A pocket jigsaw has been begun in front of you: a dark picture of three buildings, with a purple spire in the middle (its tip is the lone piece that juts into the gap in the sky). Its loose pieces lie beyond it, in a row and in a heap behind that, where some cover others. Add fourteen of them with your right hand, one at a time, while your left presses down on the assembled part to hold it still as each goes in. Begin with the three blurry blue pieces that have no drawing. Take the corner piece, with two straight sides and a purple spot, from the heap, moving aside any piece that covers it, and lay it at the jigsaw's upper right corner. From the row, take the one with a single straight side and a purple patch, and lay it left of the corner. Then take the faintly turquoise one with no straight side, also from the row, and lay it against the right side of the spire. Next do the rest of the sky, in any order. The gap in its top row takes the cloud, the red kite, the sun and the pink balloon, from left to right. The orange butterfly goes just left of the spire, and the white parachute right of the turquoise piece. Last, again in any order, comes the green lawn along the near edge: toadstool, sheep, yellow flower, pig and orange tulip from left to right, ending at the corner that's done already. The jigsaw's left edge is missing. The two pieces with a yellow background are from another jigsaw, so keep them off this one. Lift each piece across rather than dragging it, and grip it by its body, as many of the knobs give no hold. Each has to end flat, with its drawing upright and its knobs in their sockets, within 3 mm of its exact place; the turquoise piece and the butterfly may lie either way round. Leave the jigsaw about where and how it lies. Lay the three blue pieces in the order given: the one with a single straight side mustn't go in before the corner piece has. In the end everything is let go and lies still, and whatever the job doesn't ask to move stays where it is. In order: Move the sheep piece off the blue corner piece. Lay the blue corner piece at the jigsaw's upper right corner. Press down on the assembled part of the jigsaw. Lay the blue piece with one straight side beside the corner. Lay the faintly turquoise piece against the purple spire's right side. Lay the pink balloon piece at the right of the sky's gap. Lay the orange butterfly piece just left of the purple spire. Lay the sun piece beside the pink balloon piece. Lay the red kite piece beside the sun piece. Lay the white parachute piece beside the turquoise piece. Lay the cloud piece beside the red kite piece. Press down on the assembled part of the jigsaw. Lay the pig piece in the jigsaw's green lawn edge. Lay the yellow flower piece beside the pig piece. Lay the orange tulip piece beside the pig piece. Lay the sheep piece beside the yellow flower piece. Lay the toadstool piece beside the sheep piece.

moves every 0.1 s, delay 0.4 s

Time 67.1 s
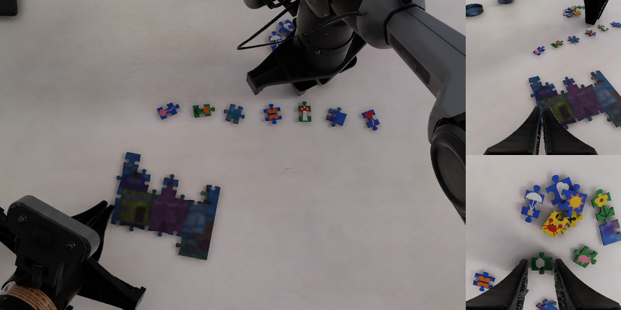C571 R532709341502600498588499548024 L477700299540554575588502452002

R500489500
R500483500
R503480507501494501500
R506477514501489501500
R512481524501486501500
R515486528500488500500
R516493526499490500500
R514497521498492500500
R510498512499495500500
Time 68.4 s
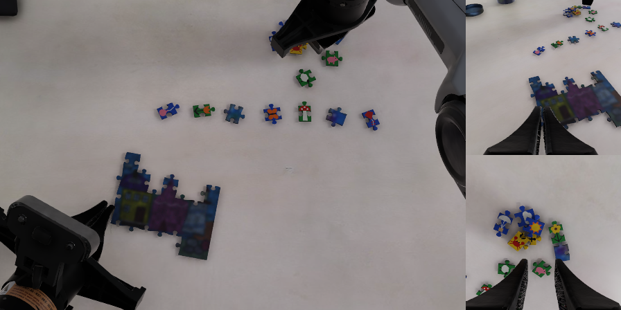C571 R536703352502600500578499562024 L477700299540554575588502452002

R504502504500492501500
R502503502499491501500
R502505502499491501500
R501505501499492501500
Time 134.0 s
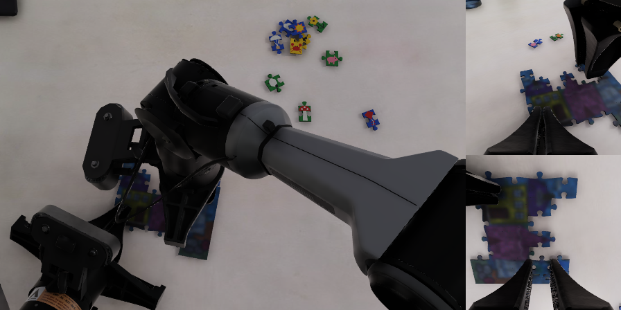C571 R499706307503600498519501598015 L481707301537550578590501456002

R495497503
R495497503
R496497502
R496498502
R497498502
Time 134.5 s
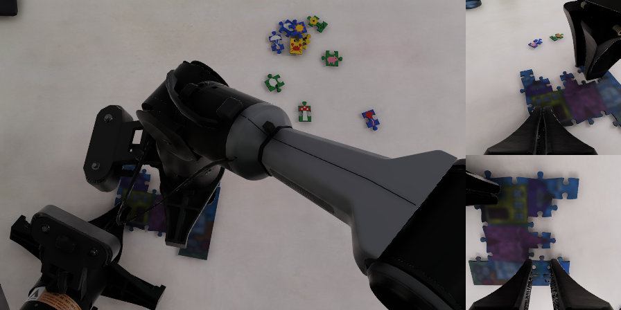C571 R499707308503600499518501598015 L481707301537550578590501456002

R498498502
hold
hold
hold
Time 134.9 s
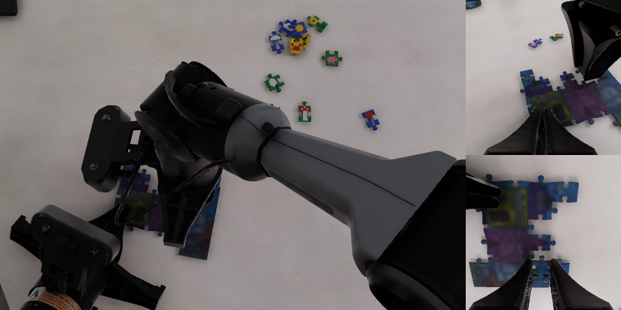C571 R498707308502600499518500598015 L481707301537550578590501456002

hold
R500501500
R499502499
R499503499
R498504499
R499505499
R499505498
R499504499
R500504498
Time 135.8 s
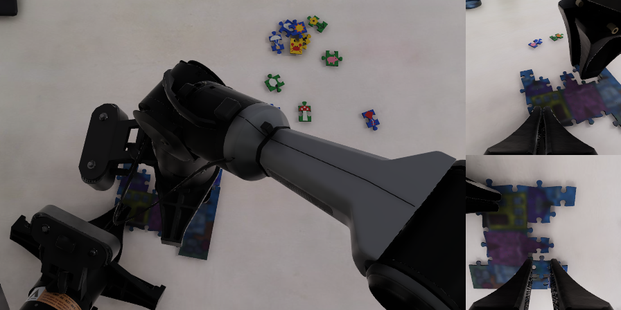C571 R497707308501600500517500598015 L481707301537550578590501456002

R500504498
R500503499
R501503498
R501502499
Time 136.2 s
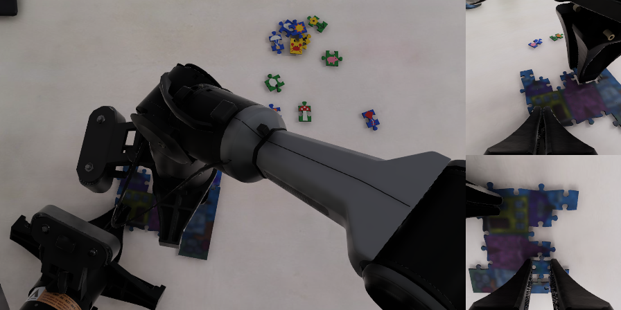C571 R497707308501600500517500599015 L481707301537550578590501456002

R501502499
R501502499
R501502499
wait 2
R501501499500499499514
R501501499500499499506
hold
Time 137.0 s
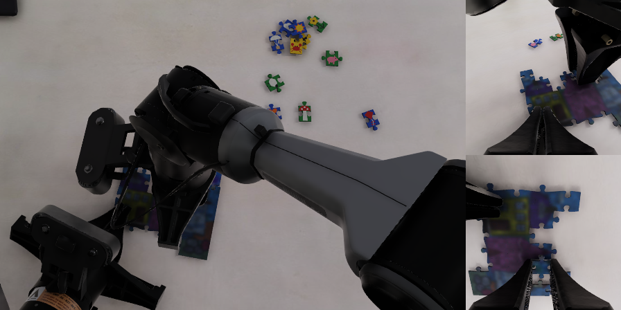C571 R496708308501600500517500599015 L481707301537550578590501456002

hold
hold
hold
hold
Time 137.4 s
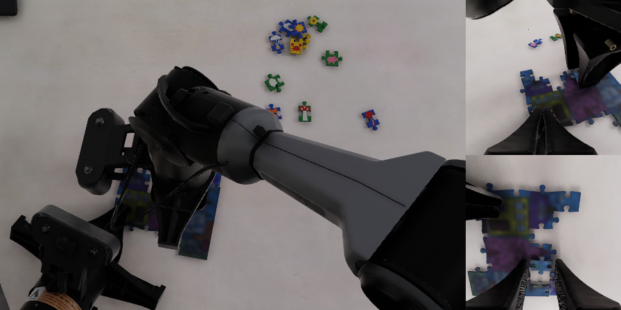C571 R496708308501600500517499599023 L481707301537550578590501456002

R501498499
R501495499
R501489500
R500484500
R498479507500493501500
R495475515501486501500
R493478528501481502500
R493484538501481501500
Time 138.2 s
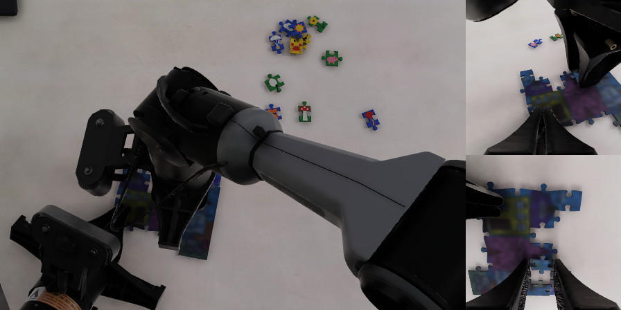C571 R497708307502600500516500599022 L481707301537550578590501456002

R495491533500486501500
R496497531499487500507
R496499529499488500507
R496500528499488500500
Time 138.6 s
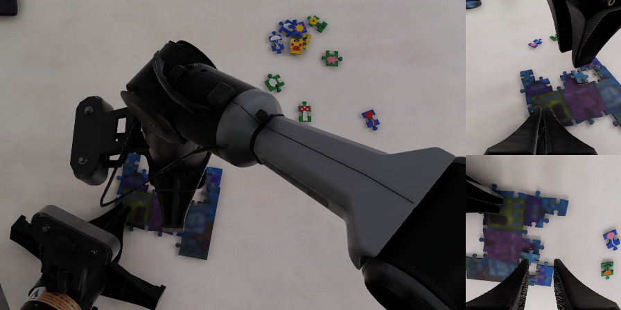C571 R495702313501600501502499600022 L481707301537550578590501456002

R497499522499490500500
R497501517499489501500
R497502513500489501500
R498503511500489501500
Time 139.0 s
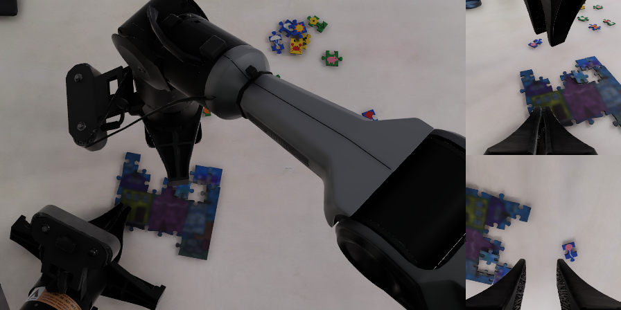C571 R493702323502600501486499599028 L481707301537550578590501456002

R498502509500491501500
R499502507500491501495
R499503505499490501495
R499504504499489501500
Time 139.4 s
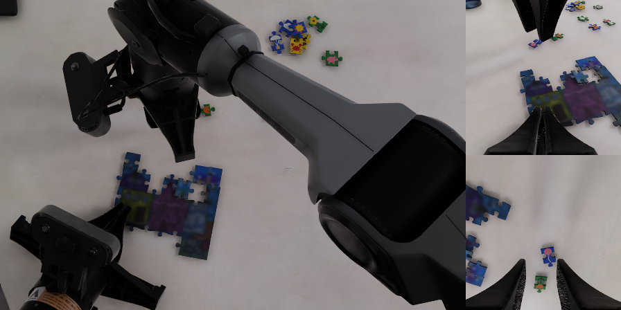C571 R492704329502600501474499597028 L481707301537550578590501456002

R498504503499490501500
R498501503500494502500
R497498503500497502500
R498497503
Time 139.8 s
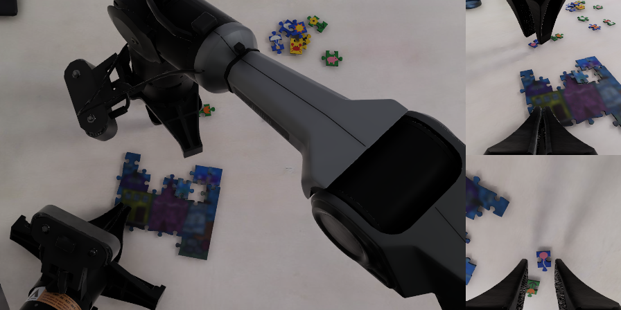C571 R492706330503600501463500593024 L481707301537550578590501456002

R498497502
R498497503
R498497503
R498497503
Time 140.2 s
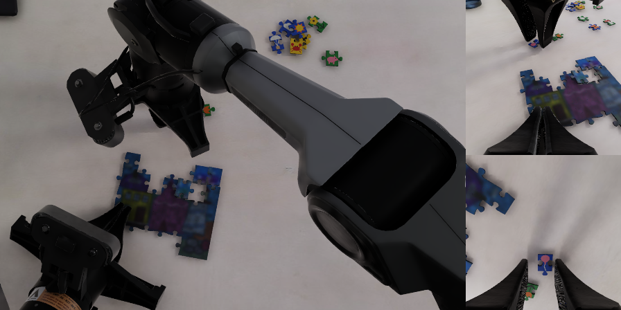C571 R492708330504600500457502590024 L481707301537550578590501456002

R498497502
R499498501
hold
hold
